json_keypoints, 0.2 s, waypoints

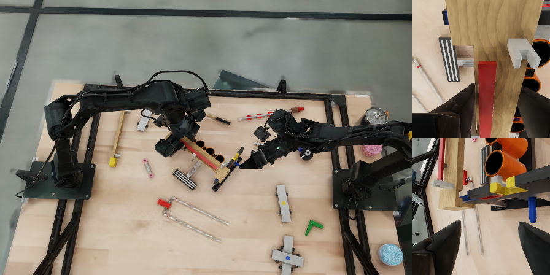R 41 -99 132, -26 77 -59, 53 -40 -75, 47. L 100 85 135, -16 -21 -96, 80 -60 0, 33. Camera -305 29 1070, 42 0 -91, 3 -100 2
{"right": {"points": [72.1, -191.1, 202.9, 23.3, -85.7, 157.5, 59.2, -112.4, 107.1]}, "left": {"points": [119.9, 109.8, 250.8, 121.3, 68.6, 135.1, 79.3, 100.5, 135.2]}}

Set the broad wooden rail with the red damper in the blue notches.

{"right": {"points": [72.0, -191.1, 203.0, 23.4, -85.7, 157.6, 59.3, -112.5, 107.1]}, "left": {"points": [120.1, 109.9, 250.9, 108.5, 78.6, 135.2, 92.5, 90.7, 135.2]}}
